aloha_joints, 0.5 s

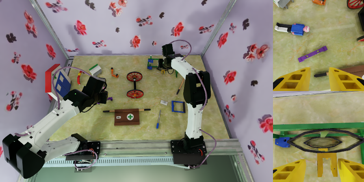R joints 13 125 102 -33 9 13, 546 -217 98, 56 -4 -82, -6 -100 1, 45. L joints -33 65 53 -45 -14 -18, 266 189 174, 57 -7 -82, -15 -99 -2, 26. Camera -106 -5 847, 50 -1 -86, -1 -100 0
[-0.574, 1.129, 0.924, -0.789, -0.246, -0.316, 0.27, 0.231, 2.190, 1.785, -0.581, 0.154, 0.219, 0.48]

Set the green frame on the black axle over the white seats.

[-0.574, 1.129, 0.924, -0.789, -0.246, -0.316, 0.28, 0.216, 2.196, 1.798, -0.578, 0.130, 0.208, 0.49]
